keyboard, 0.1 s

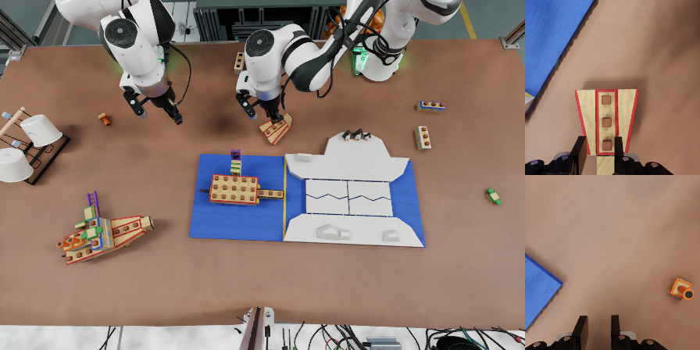R -314 763 480, 0 100 0, -62 0 79, 25. L 20 799 502, 8 99 6, -53 -1 85, 29. Camera 936, -2 94 33, 100 2 0

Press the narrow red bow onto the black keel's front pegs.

-
